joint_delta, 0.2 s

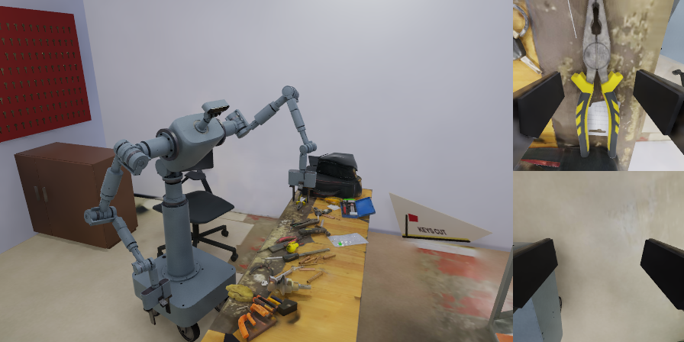R joints 115 -76 -87 -78 16 52 -7, 311 -421 -415, 11 -2 -99, 2 -100 2, 88. L joints -90 69 88 -105 31 -32 -123, 641 381 34, -1 -1 -100, -94 -34 1, 76. Base. Camera 1520 -1206 867, -57 75 -34, 80 60 0

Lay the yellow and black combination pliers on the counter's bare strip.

L506502500501500506500498 B500500500
